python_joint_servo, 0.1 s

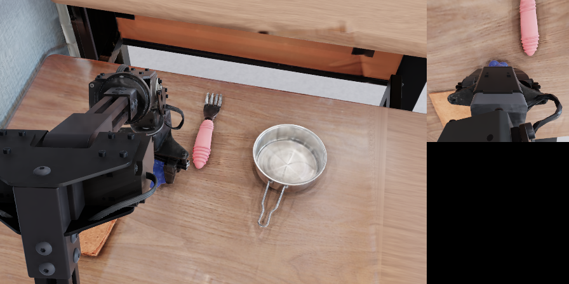R joints 11 28 9 2 50 19, 361 69 22, 1 0 -100, -16 -99 0, 46. Camera -2 -98 628, 56 13 -82, 23 -97 0
arm.servo_j([0.185, 0.488, 0.165, 0.031, 0.865, 0.326])
arm.gripper.move(0.046)

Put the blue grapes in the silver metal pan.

arm.servo_j([0.185, 0.484, 0.162, 0.036, 0.879, 0.322])
arm.gripper.move(0.000)
